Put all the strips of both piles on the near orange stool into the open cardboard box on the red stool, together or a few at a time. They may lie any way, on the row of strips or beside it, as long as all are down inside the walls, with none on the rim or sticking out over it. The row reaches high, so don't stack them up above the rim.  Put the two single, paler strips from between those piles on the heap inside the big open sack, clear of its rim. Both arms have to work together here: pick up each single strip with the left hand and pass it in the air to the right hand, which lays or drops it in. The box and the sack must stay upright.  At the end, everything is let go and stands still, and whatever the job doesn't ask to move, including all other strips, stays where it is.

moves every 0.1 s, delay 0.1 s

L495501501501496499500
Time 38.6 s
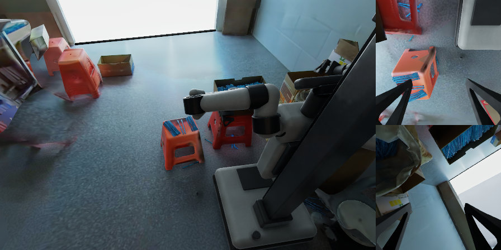C548 R662644466487565575412457522090e707669376 L549716455497600502517502401089e505629393

L490502503503492499500
L484504505505488499500
L481505503504486499500
L478505503505484498500e499494493
L477506504506482498500e499493493
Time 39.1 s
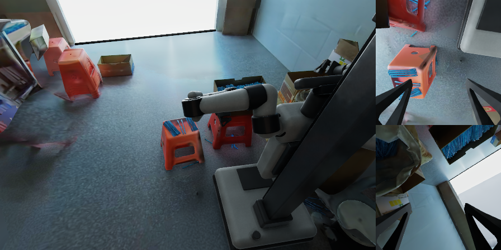C548 R662644466487565575412457522090e707669376 L544718456500600506533505406089e504630390

L471505507507481499500
L473504508507481499500
L472508504506481499495
L473508504505481498495
L472507505506481498500
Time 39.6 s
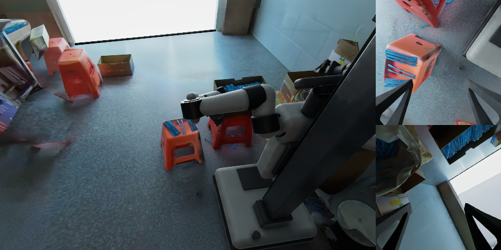C548 R662644466487565575412457522090e707669376 L533721458501599516562511423086e503628387

L472506506506481499500
L472507504506481499500
L472506506506481499500
L472506504506481499500
L472505505506481499500
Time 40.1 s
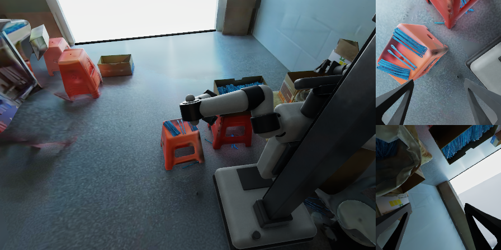C548 R662644466487565575412457522090e707669376 L521724460499597525585514449085e502628384

L471505504506481499495
L470505505506481499495
L471506504506481499500
L472506505506481500500
L472505504505481499500
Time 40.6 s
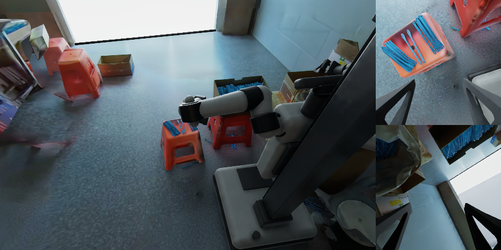C548 R662644466487565575412457522090e707669376 L509728462494594534597513481080e502629383

L472505505505481499500
L471505505506481499500
L473506504506481499500
L473506503505481499495
L475503507505482499495
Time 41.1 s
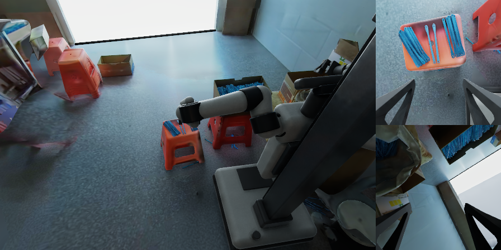C548 R662644466487565575412457522090e707669376 L496732462486591538598509516079e502630384

L475494519508483500500
L475493520509482500500
L478502511506483500500
L480506509505485500500
L483508511504489500500
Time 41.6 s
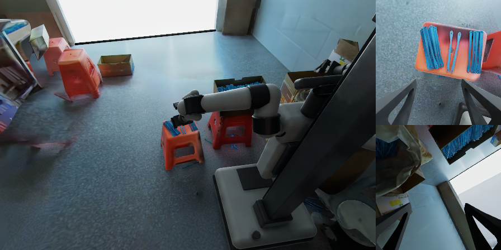C548 R662644466487565575412457522090e707669376 L483735465476588541589503546075e506628391

L485509510503491500500
L491509505501494499500
L496511503500497499500
L495509505
L496509505500498500500e505504512
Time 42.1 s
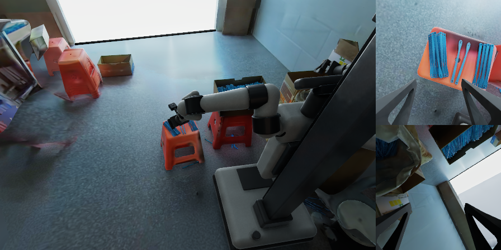C548 R662644466487565575412457522090e707669376 L477739468472587541583501555075e506632396

L499507504e506501512
L502504507
L501500512503500499500
L500502508
L500504507
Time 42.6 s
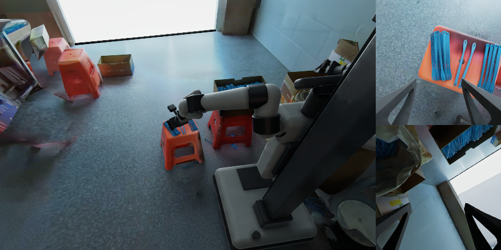C548 R662644466487565575412457522090e707669376 L476742468470587540582502557075e508634399

L501506506
L502504504
L502501504
L502500504e503499504
L502500504
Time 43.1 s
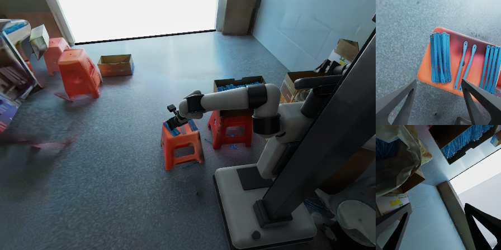C548 R662644466487565575412457522090e707669376 L475743469470587540582502557075e508635401

L502499504
L502499505
L501500503
hold
hold
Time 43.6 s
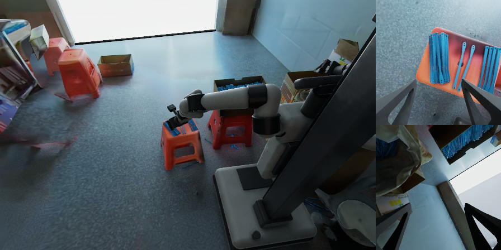C548 R662644466487565575412457522090e707669376 L476743470471587541582501557075e509635401

hold
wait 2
L498506504
L495513507
L494522510499499500495
L495529512499499499495
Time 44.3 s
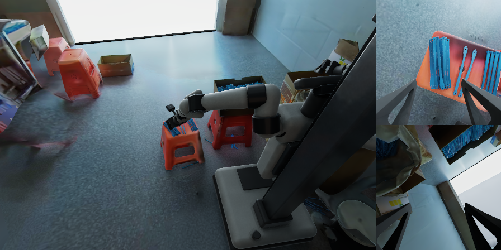C548 R662644466487565575412457522090e707669376 L473745473470586542581501558074e510638404

L497530512499500498495
L498530509
L498524506
L500520505
L501515503
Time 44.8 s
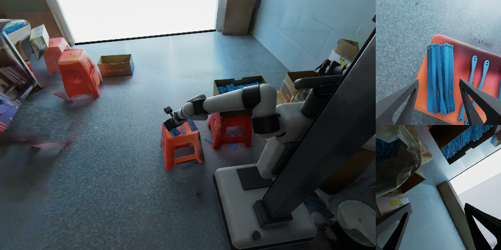C548 R662644466487565575412457522090e707669376 L468756480470586542581500559068e515650413

L502512501
L502511500
L501511500e512509511
L501510500e512508510
L503507502
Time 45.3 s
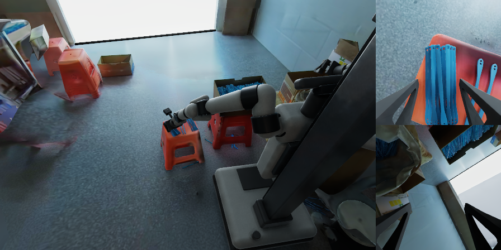C548 R662644466487565575412457522090e707669376 L467761481470586541581500559068e519656417

L504504502499500499495
L502503498499500500495
L501502497498500500495
L500502496498500500495
L501502497499500500495
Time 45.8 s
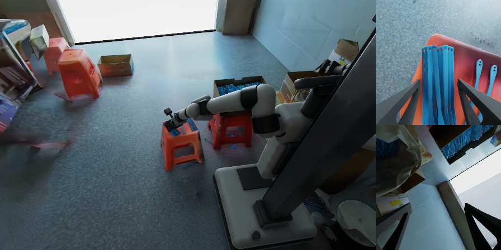C548 R662644466487565575412457522090e707669376 L468762482470586542581500559061e521657419

L501502497499500500495
L500502497499499500495
L501502498499500500495
L501501498499500500495
L500501498499500500495
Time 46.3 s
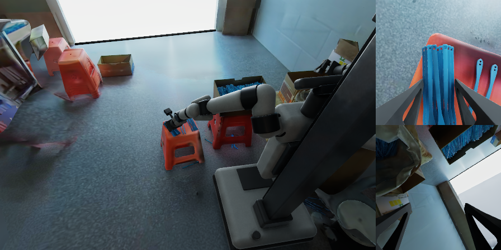C548 R662644466487565575412457522090e707669376 L468762482470586542581500559051e521657419

L501501499499500500495
L501501499499500500495
L499500498500499500495
L499500499500499500495
L501501500500500500495
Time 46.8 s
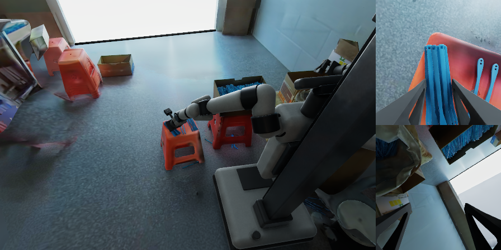C548 R662644466487565575412457522090e707669376 L468762482470586541581500559042e521657419

L500501500500500500495
L500500499500500500495
L500501499500500500495
L500500500500500500495
L500500500500500500495
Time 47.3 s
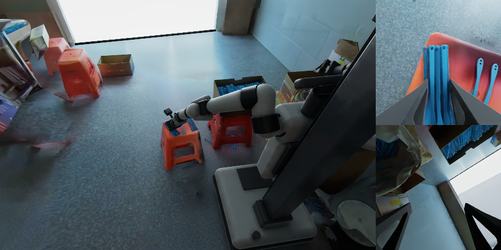C548 R662644466487565575412457522090e707669376 L468762482470586541581500559034e521657419

L499500499500500500495
L499500499500500500495
L500500500500500500508
hold
hold
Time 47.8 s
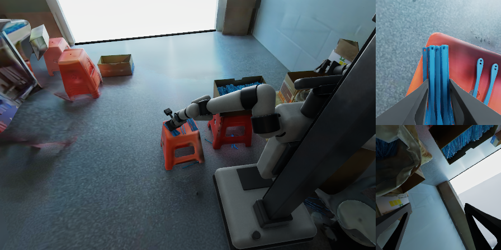C548 R662644466487565575412457522090e707669376 L468762482470586541581500559033e521657419

L500495500
L500490500
L501484502
L496479501
L493476503
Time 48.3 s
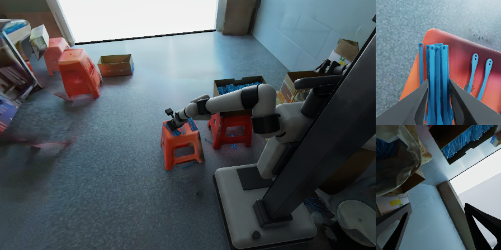C548 R662644466487565575412457522090e707669376 L471760481472587540581499558033e519654417

L493478503
L495487502
L497493502
L498496501
L498496501
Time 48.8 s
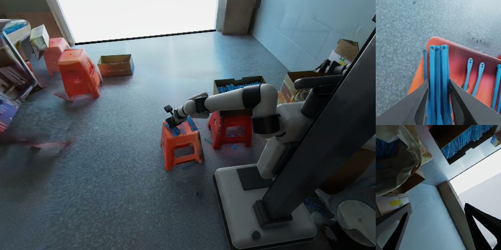C548 R662644466487565575412457522090e707669376 L469755482471587541581499558033e517650415

L497496501
L497496501
L497496501
L498497501
hold
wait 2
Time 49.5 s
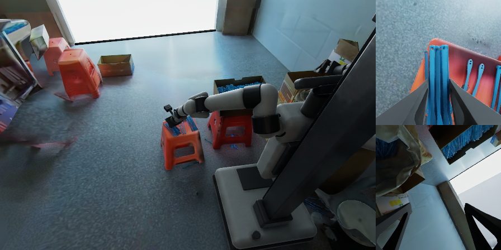C548 R662644466487565575412457522090e707669376 L469754482471586541581500558033e516649415

L509493504500503500500
L517486508500505500500
L523477514501507500500
L524472515501509501500
L529468517501511501500
L533466519501512500500
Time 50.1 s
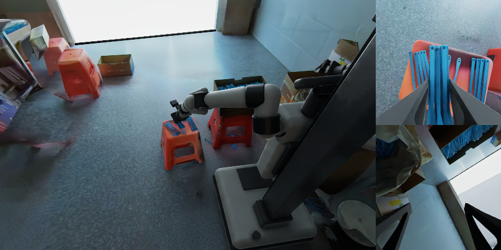C548 R662644466487565575412457522090e707669376 L480746486476587543588500548033e515641413

L536464520501513500500
L536463520501513501500
L536464519501512501500
L537464520501513500500
L537465519501513500500
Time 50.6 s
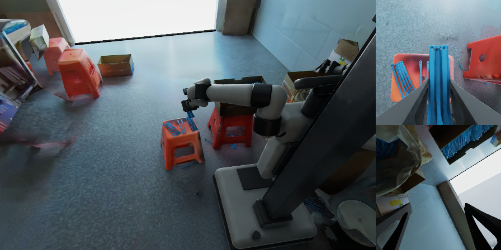C548 R662644466487565575412457522090e707669376 L499729495486587548596500528033e516629412

L539465520501513500500e512476505
L543467520501513500500e515477507
L549467524501514498500
L548474523502512497500
L542482519501509497500
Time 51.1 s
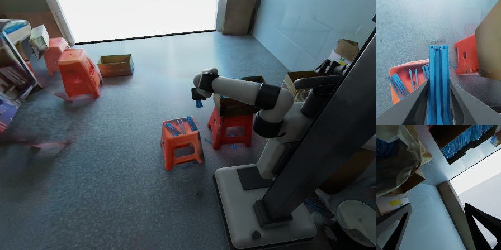C548 R662644466487565575412457522090e707669376 L515713503493587549600503509033e521619414

L536487515501507498500
L537489516501505498500
L539490517501504498500e517496514
L538492517501504499500e518496515
L534493518502503500500
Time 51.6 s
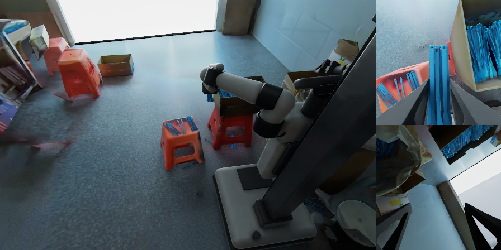C548 R662644466487565575412457522090e707669376 L534708510501587549600499499033e526617419

L532496518
L534497518
L538498518
L537501516501501500500
L536500515
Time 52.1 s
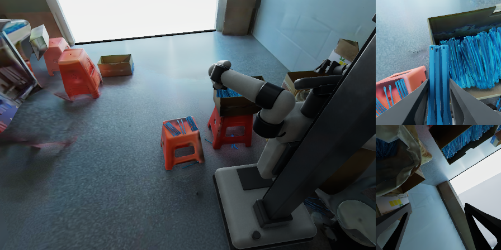C548 R662644466487565575412457522090e707669376 L550706518501586551600501498033e534618426

L536500516e526502515
L537498517501501499500
L536497517
L536496517502501500500
L536497517
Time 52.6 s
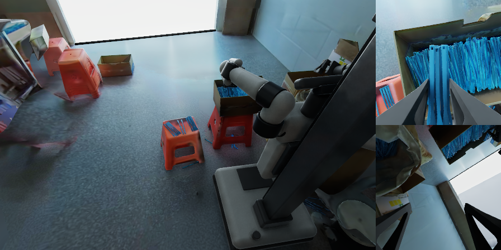C548 R662644466487565575412457522090e707669376 L567706525502586551600499497033e547620434

L535497516
L533497514502501501500
L527498512
L522498510
L517499507
